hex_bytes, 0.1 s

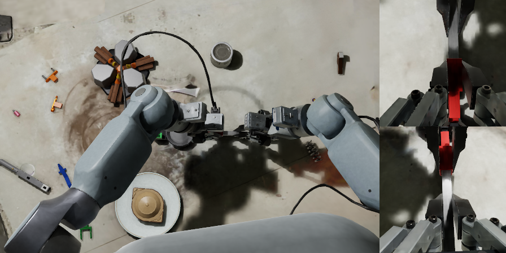R 126 1174 226, -62 78 2, 3 0 100, 11. L 82 1174 228, 56 83 -2, -3 0 -100, 16. Camera 1204, 0 98 20, 100 0 0

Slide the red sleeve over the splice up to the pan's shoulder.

7F180081E800800800FFF7E97FF810800800800FFF
